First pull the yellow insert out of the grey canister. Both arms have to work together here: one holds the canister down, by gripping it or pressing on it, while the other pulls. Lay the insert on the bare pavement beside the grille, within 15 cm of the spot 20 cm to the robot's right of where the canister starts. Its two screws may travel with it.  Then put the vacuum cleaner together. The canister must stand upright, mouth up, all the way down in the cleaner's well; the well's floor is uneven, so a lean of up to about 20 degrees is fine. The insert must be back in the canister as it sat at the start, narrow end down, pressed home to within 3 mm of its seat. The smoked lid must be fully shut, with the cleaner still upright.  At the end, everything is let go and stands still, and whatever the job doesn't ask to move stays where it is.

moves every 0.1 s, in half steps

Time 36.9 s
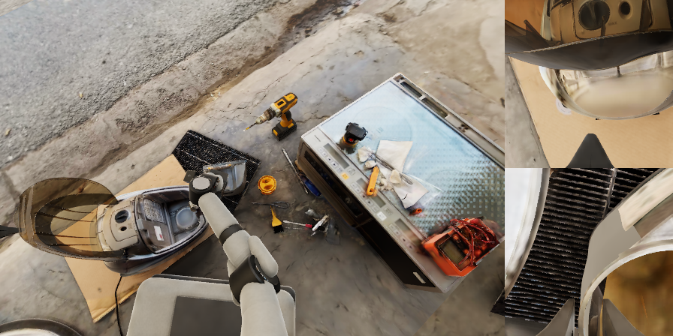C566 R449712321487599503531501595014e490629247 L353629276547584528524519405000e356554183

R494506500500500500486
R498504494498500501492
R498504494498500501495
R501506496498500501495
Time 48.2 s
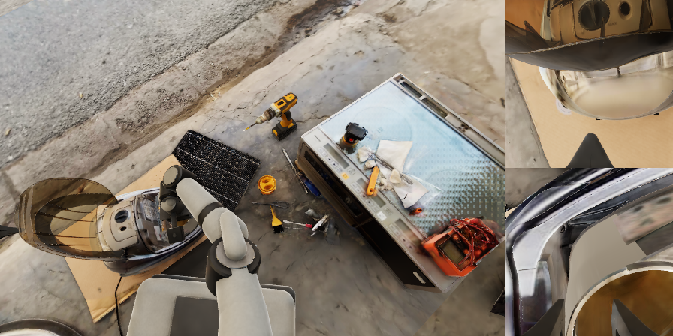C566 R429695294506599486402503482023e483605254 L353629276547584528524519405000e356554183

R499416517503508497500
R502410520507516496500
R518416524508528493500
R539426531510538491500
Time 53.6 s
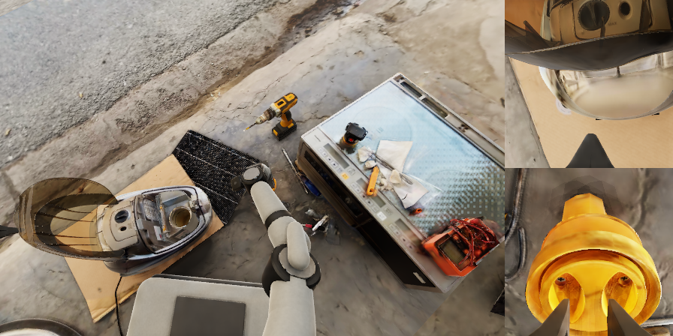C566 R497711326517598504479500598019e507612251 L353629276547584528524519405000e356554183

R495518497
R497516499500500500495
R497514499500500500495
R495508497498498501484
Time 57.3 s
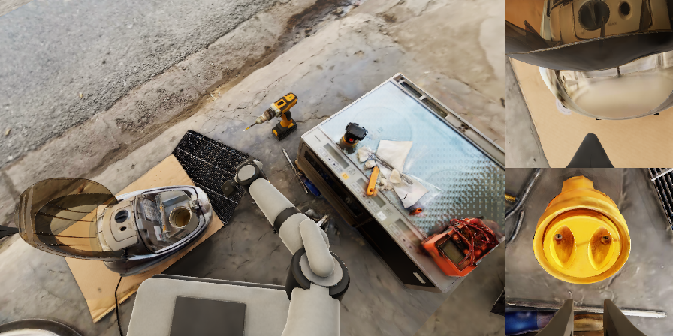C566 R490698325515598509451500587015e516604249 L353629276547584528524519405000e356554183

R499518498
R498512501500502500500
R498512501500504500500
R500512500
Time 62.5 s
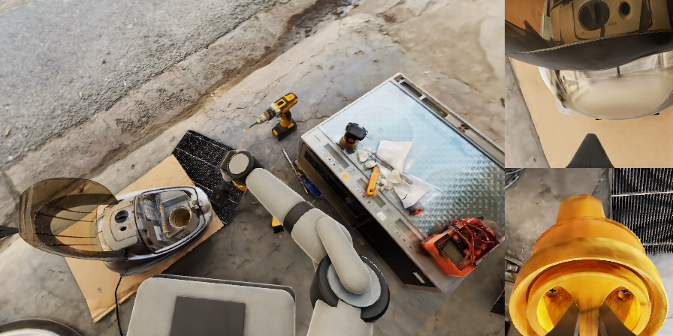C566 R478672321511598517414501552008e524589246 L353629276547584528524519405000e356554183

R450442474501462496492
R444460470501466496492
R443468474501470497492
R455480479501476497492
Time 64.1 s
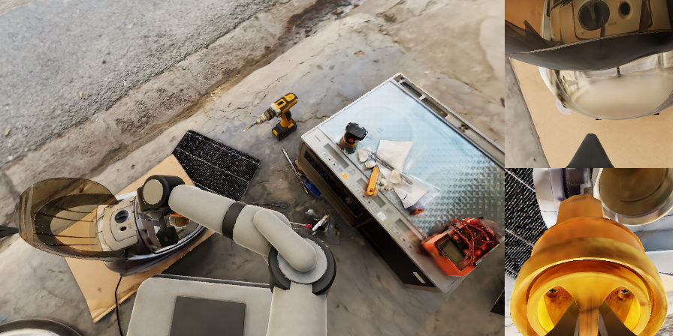C566 R430662298500597524403505478008e508589253 L353629276547584528524519405000e356554183

R458500482502484499492
R470510486500490500492
R477516488499492498492
R484520488497492499492
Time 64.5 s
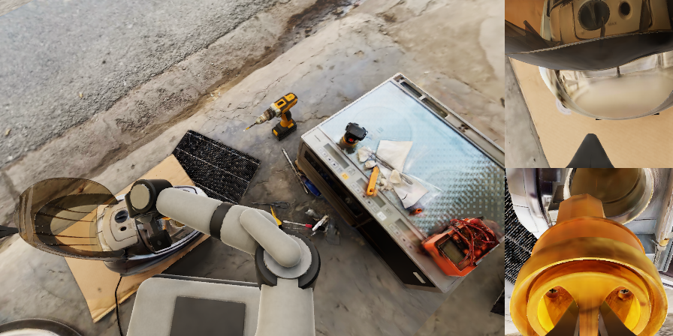C566 R424663296499597525404506471008e504591254 L353629276547584528524519405000e356554183

R484516490498494501492
R487512494500496500492
R489512493500496500492
R490512495
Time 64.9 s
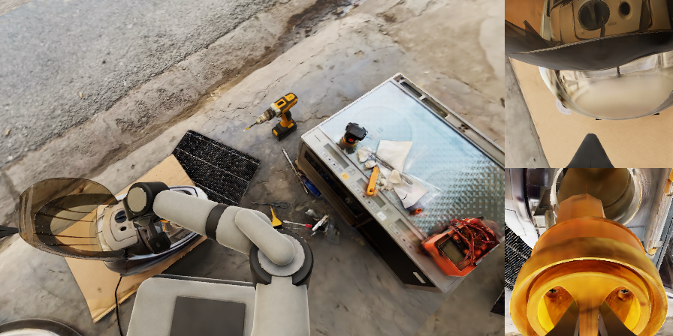C566 R422665296498597525405507469008e502592254 L353629276547584528524519405000e356554183

R490512495498496501492
R489512493498494501492
R492508494
R494504496
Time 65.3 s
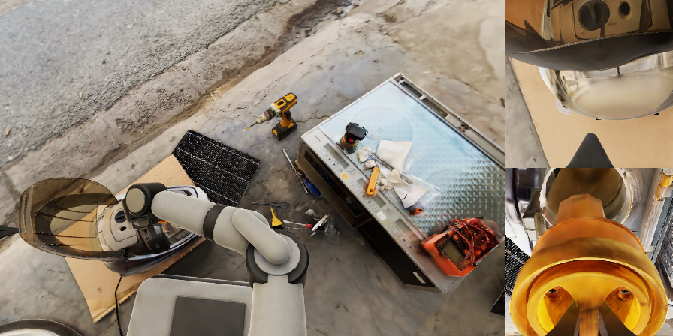C566 R421667295497597525406506466008e501593254 L353629276547584528524519405000e356554183

R499504498
R499504498
R499504498
R499504498
R499504498
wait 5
R503510503
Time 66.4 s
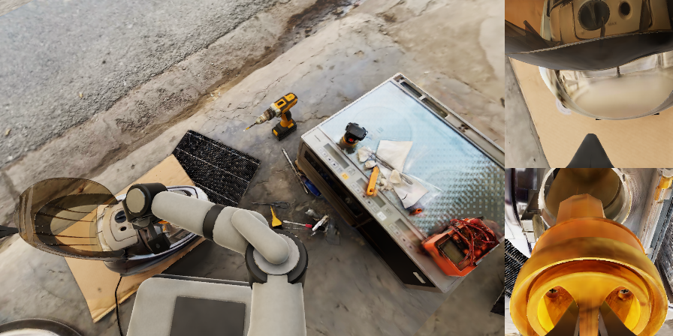C566 R421667295497597524406506466008e501593254 L353629276547584528524519405000e356554183

R505518509503502501492
R507526510
R505528509
R504530507
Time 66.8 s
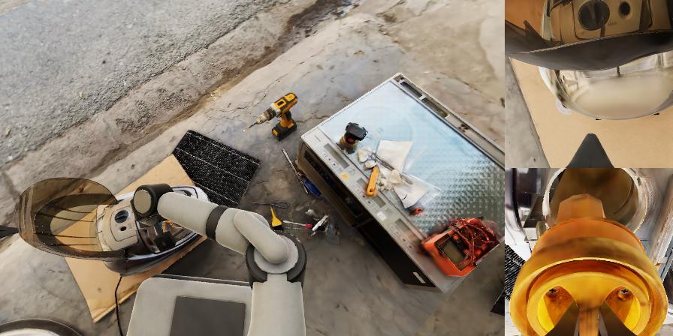C566 R422672297497597525406506466008e501595254 L353629276547584528524519405000e356554183

R499534498
R499532496
R502526499
R501520502
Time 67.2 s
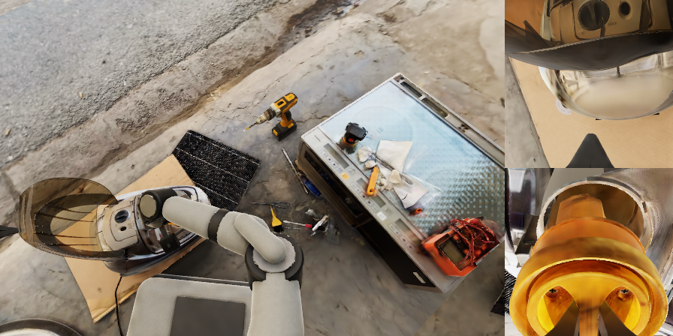C566 R423679296497597525406506466008e500599254 L353629276547584528524519405000e356554183

R499510503
R498508501
R497508503
R499512503
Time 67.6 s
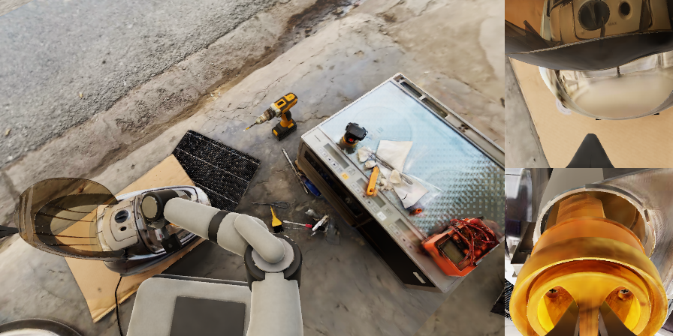C566 R423681296497597525406506466008e500600254 L353629276547584528524519405000e356554183

R501512502
R501510502
R499510503
R499506503
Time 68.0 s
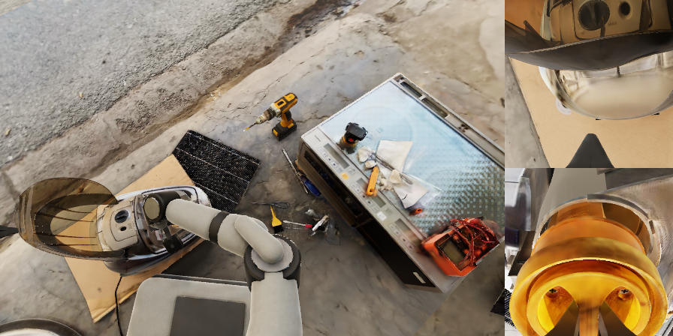C566 R423683296497597525406506466008e499601254 L353629276547584528524519405000e356554183

hold
hold
hold
hold
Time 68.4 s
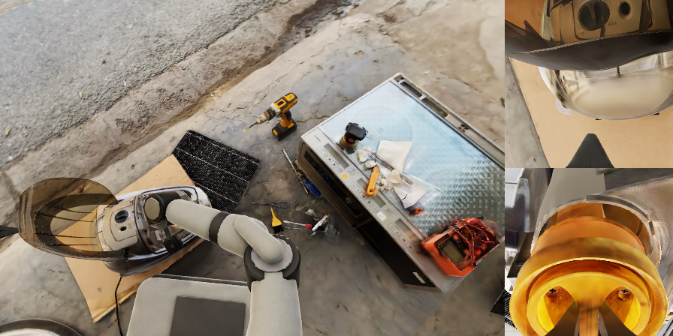C566 R423684296497597525406506466008e499601254 L353629276547584528524519405000e356554183

hold
hold
hold
R499504498
R499508498501502502492
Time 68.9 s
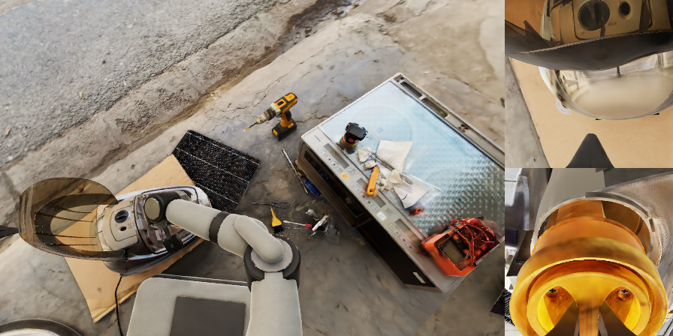C566 R423684296497597525406506467008e499601254 L353629276547584528524519405000e356554183

R499510498
R501512497
R501512497
R501510496
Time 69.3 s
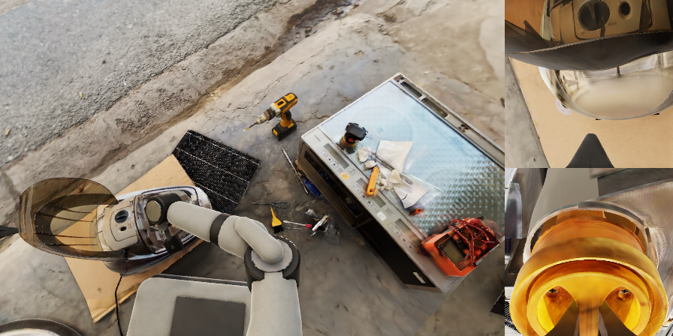C566 R422686296496597525406505467008e499603253 L353629276547584528524519405000e356554183

R503510495
R503510497
R503508497
R503510497496502499492
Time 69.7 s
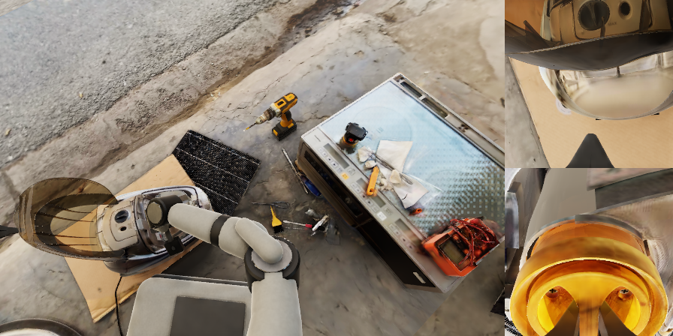C566 R422687295496597525406505467008e499603253 L353629276547584528524519405000e356554183

R504512499491502499492
R502510499493502498492
R497506499489500497492
R496506501484500497492
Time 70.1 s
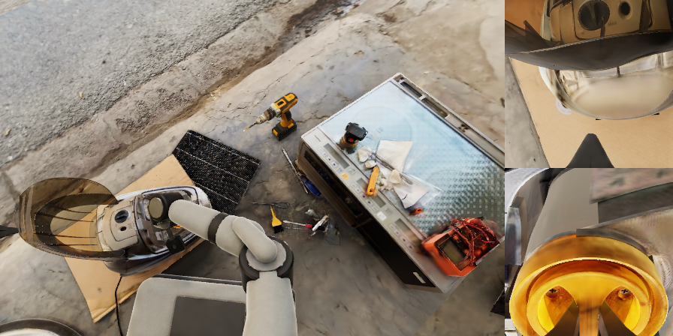C566 R423690295499598519405505468008e496604254 L353629276547584528524519405000e356554183

R497504503489502497492
R497506497489500497492
R499508498488500495492
R500506500491502499492
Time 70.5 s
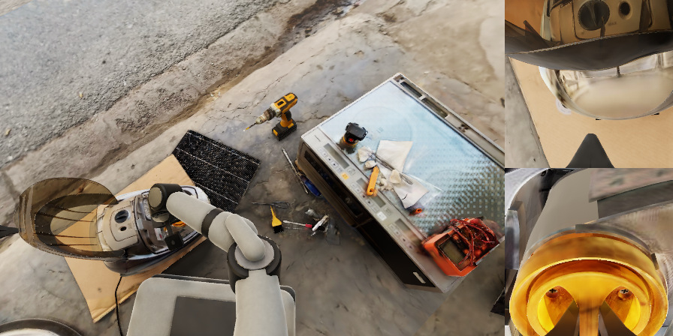C566 R423691296501599512405505468008e492605254 L353629276547584528524519405000e356554183

R499506496
R501510496
R503512497
R503514495
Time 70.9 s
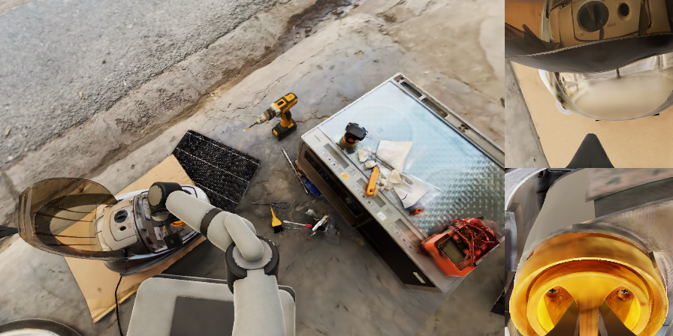C566 R422691296501599512405504469008e491605254 L353629276547584528524519405000e356554183

R504516494
R504516492
R504508494
R504508494
R504508492
R504508492
R504508494
R502508493
R504508492
R504508494
R504508494497498499514
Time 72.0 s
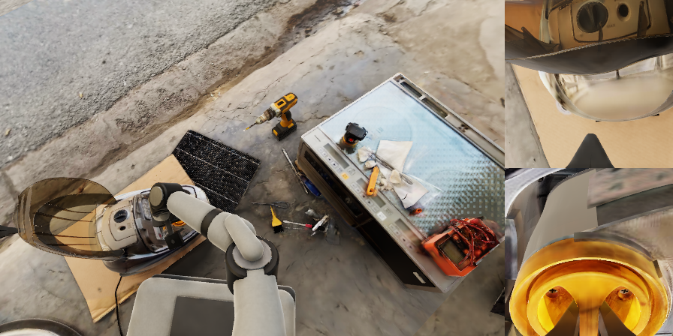C566 R422692297500599511405504469008e491606254 L353629276547584528524519405000e356554183

R504508492497498499509
R504508492497500499507
R504506494
R504506494
R504506494
R505486496
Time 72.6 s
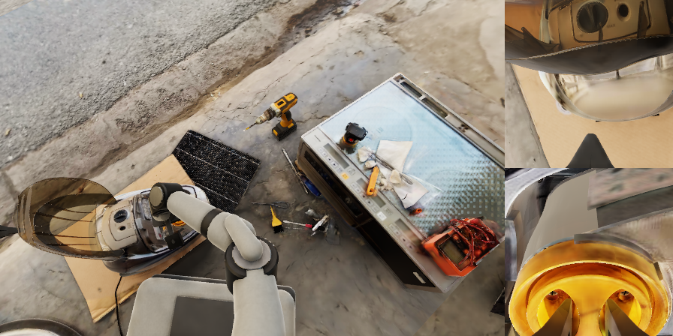C566 R422693296500599511405504469017e491605254 L353629276547584528524519405000e356554183

R504468499
R504442505
R507430508
R507446510
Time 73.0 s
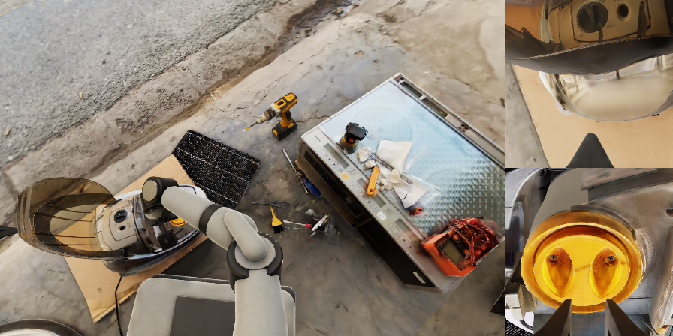C566 R421682296500599510405503469017e493600255 L353629276547584528524519405000e356554183

R524452509501502497500
R542448507501504496500
R538462513503504495500
R547476516501508497511e541492495
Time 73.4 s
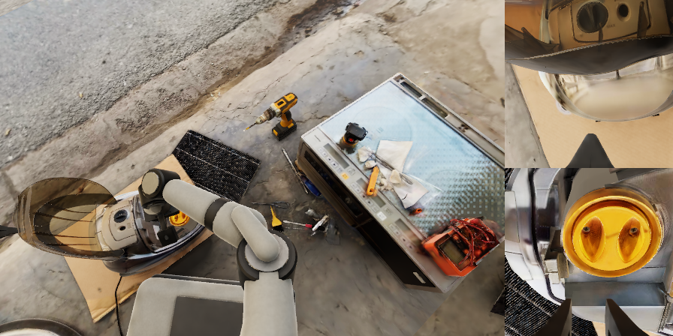C566 R426675297501599511405504470017e497595255 L353629276547584528524519405000e356554183

R566484510499512498511e556496491
R580486514499514498506
R585488517501514496509 L514492504
R581482516501514497509 L528486510
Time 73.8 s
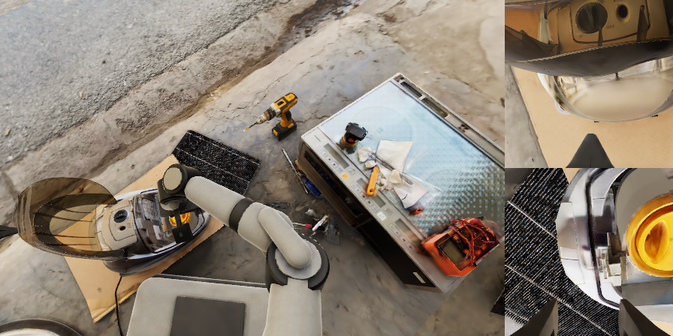C566 R440672299502599510403504478032e509593252 L355629276547584528525518405000e356554183

R576480514500514500505 L536480514
R578482515500514500509 L536478516
R576480515500514500509 L541476516501500504500
R574478514500514500505 L545478517
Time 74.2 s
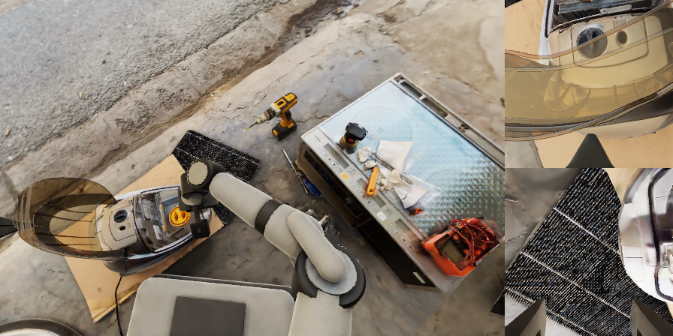C566 R454669301503599510401505487043e518590249 L362626279546585527525517405000e356553182

R572478515500514500509e547492477 L553478523504502505500
R574478514500514500509e545494475 L565482527502504508500
R576484509499512498505 L574482529503506510500
R581488504499510496509 L574488529503506510500
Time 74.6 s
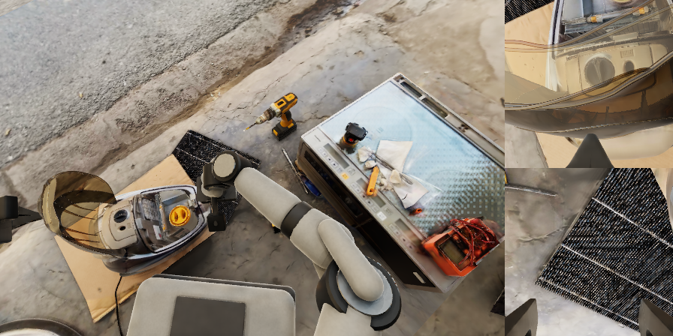C566 R468665304504599510400504497053e526587244 L374624283541587527523519405000e356554183

R576482507499512498509 L572494527503504510500
R573480510500512500505 L572498527501506508500
R544484507501506502500 L571504526501506508500
R518490503 L573508525503504510500
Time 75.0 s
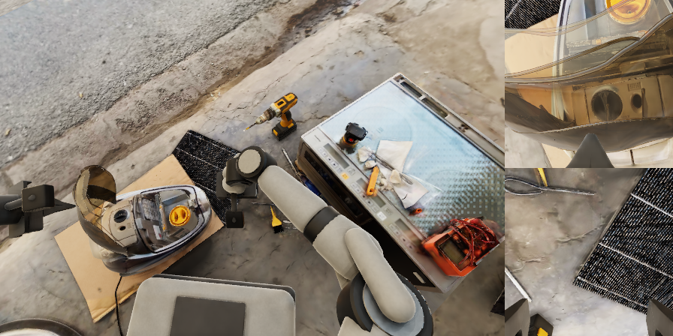C566 R480663305505599510400505503059e531584241 L386624288537589526521520404000e355554189

R502496499 L571510526503504510500
R497496499 L571516524501506508500
R497496499 L571522524501506508500
R497496499 L568524522501506508500
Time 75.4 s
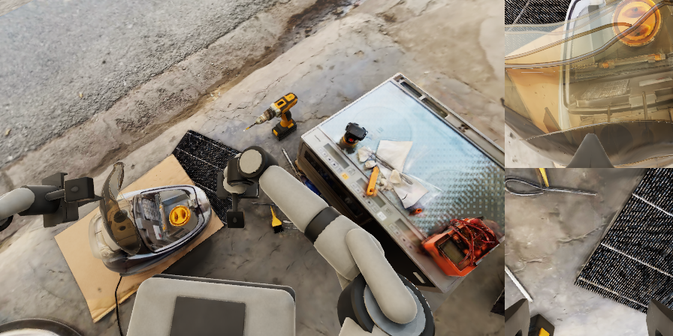C566 R481663305505599510400505504059e532584240 L400628294531591526518522404000e354556202

R497496499 L566532521501504508500
R497496499 L565538519501504508500
R497496499 L564540515501506508500
R498496501 L559546515499504509500
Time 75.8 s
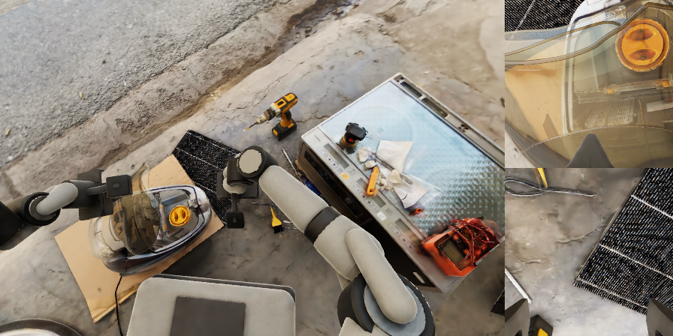C566 R480663305505599510400505503059e532584240 L412636298526593526514523404000e356559215

L554550516499504509500
L550552518498504507500
L543554518501502508500e515544567
L541558516501502508500e518548563
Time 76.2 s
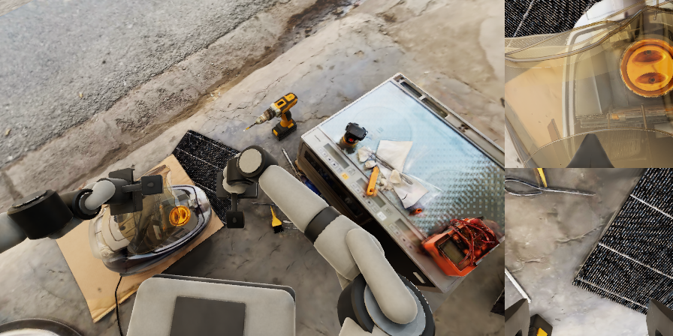C566 R480662305505599510400505503059e532584240 L421645302521594526511524404000e360566229

L541564510499504509500
L534568508499502509500
L530568509501502508500
L525570507499502509500
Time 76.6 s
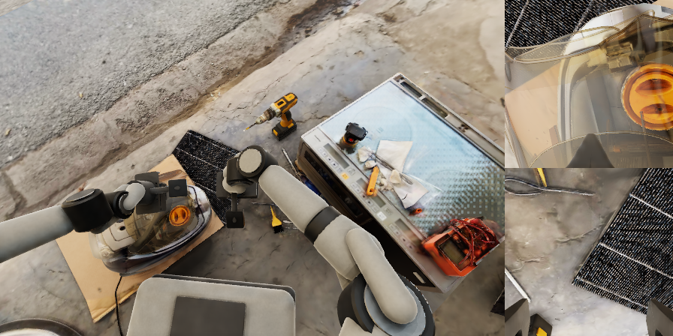C566 R480662305505599510400504503059e532584240 L428658304515595526508525403000e365575240

L521572506499502509500
L518572505501502508500
L515568501499502509500
L510552499498502507500
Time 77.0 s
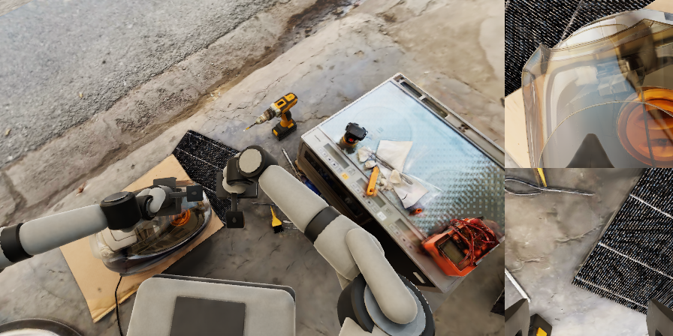C566 R480662305505599510400504503059e532584240 L432672305510596525505524403000e370583247

L507536502
L501532502502500506500
L498534501
L501506497
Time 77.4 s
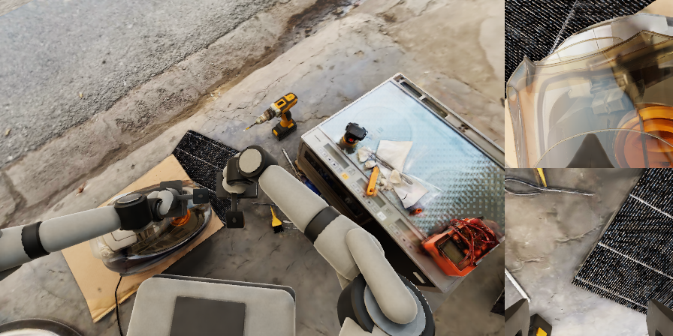C566 R480662305505599510400504503059e532584240 L432677305508596525504525403000e372587249

L498476501
L499444503501500502515
L496428501501500502515
L497422503500500500535
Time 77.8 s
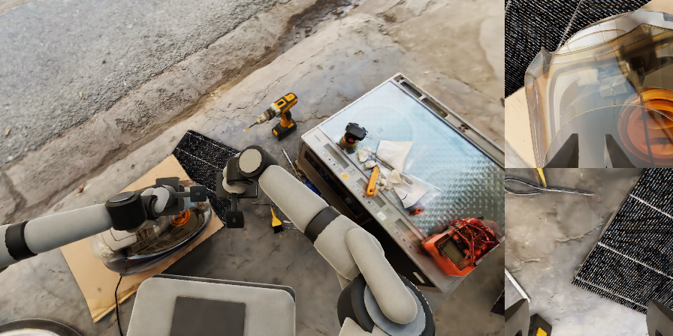C566 R480662305505599510400504503059e532584240 L433669305507596525503525403013e372582248

L497426503500500500525
L497438503502500499512
L498464501e493488492
L497472499500498500523
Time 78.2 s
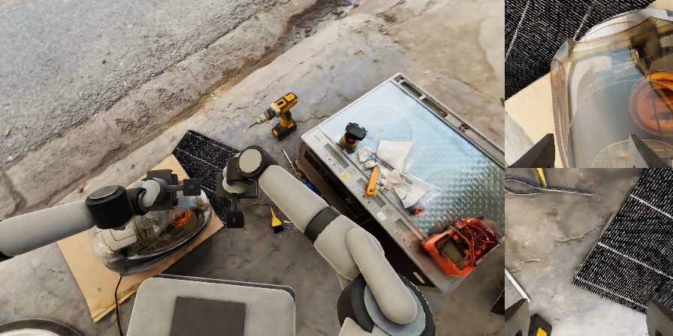C566 R480662305505599510400504503059e532584240 L433657306508596526503526403042e370575245

L497474497499498503523
L497472499499500503513
L501470502
L501476502
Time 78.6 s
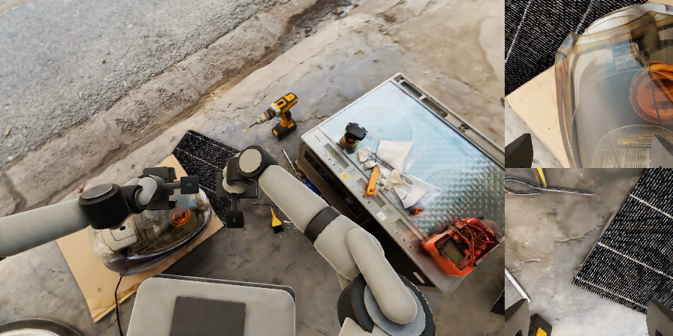C566 R480662305505599510400504503059e532584240 L432653306507596526503525403059e370573244

L500482500
L500484500
L501484497
L501484497
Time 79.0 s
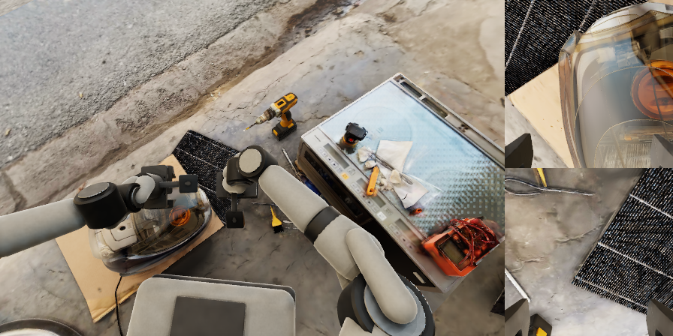C566 R480662305505599510400504503059e532584240 L432650306507596526503525403059e370571244

L499484498
L500486500
L499490498
L499494498
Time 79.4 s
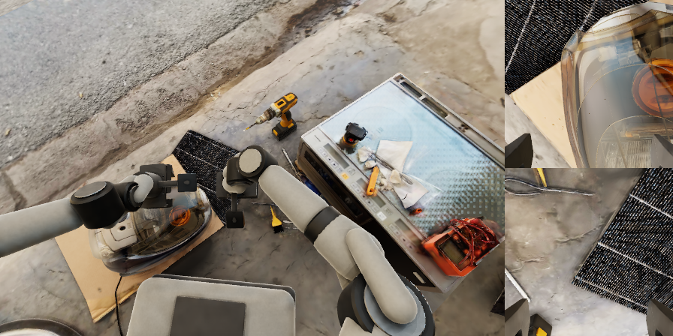C566 R480662305505599510400504503059e532584240 L432649306507596526503526403059e370570243

L499496498
L499496498
L499496498
L500496500
L499496498
L499496498
L500496500
L502496499
L501496497
L500496500
L500496500
L500496500
L500496500
L500496500
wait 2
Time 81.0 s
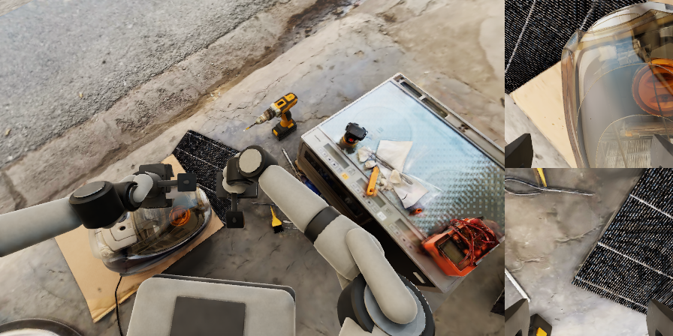C566 R480662305505599510400504503059e532584240 L432648306507596526503525403059e370570243

hold
hold
hold
hold
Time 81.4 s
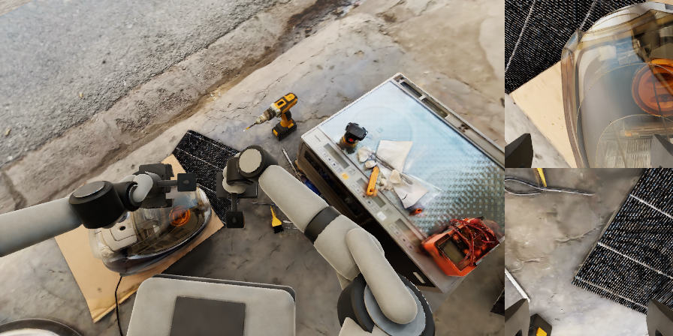C566 R480662305505599510400504503059e532584240 L432648306507596526503525403059e370570243

hold
hold
hold
hold
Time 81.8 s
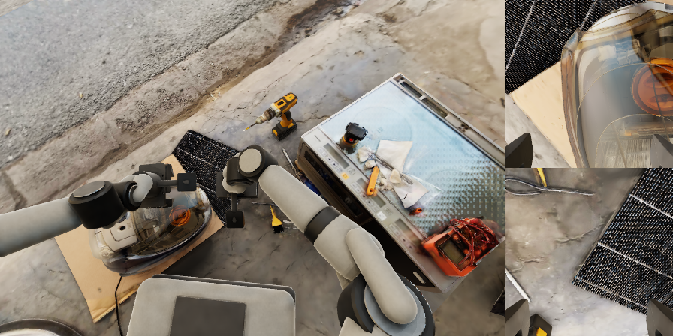C566 R480662305505599510400504503059e532584240 L432648306507596525503525403059e370570243

hold
hold
hold
hold
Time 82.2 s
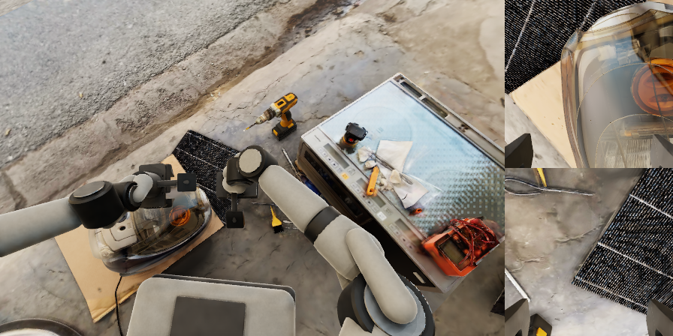C566 R480662305505599510400504503059e532584240 L432648305507596525503525403059e370570243

done
